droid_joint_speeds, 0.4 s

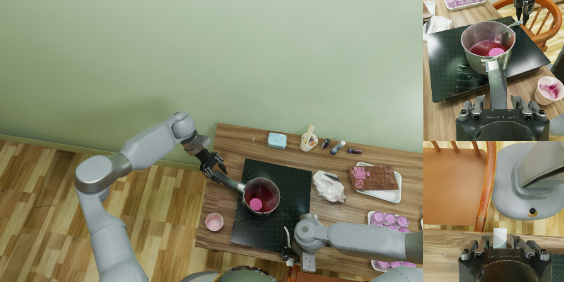R joints -140 -33 61 132 -27 14 -53, 189 -244 68, -15 0 -99, 2 100 0, 38. L joints -14 -54 72 -69 -40 -5 72, 472 35 150, -31 -57 -76, -88 48 0, 49. Camera 33 54 1288, 47 3 -88, 9 -100 1

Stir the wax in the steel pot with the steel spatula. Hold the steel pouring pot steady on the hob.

[0.07, 0.03, 0.00, 0.03, 0.04, 0.03, -0.04, 0.84, 0.00, 0.00, 0.00, 0.00, 0.00, 0.00, 0.00, 0.72]
